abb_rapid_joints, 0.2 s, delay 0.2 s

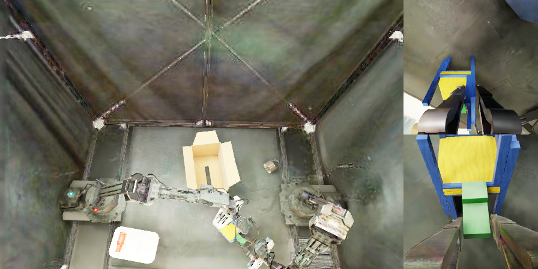R joints 63 20 35 -61 73 145, -174 -176 62, 57 65 -50, 75 -66 1, 21. L joints -5 42 -36 -10 72 39, -83 -110 105, -18 -18 -97, 74 -68 -1, 13. Camera -234 23 1239, 44 -1 -90, 2 -100 1
T_ROB_R: MoveAbsJ [62.7,20.2,34.8,-61.4,73.2,145.2], vmax, fine, tool0;
T_ROB_R: g_MoveTo 21.4;
T_ROB_L: MoveAbsJ [-5.3,41.6,-36.1,-10.3,72.3,39.1], vmax, fine, tool0;
T_ROB_L: g_MoveTo 13.4;

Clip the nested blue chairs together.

T_ROB_R: MoveAbsJ [60.2,19.0,36.1,-63.1,71.9,144.6], vmax, fine, tool0;
T_ROB_R: g_MoveTo 0.0;
T_ROB_L: MoveAbsJ [-5.3,41.6,-36.2,-10.3,72.2,39.1], vmax, fine, tool0;
T_ROB_L: g_MoveTo 0.0;
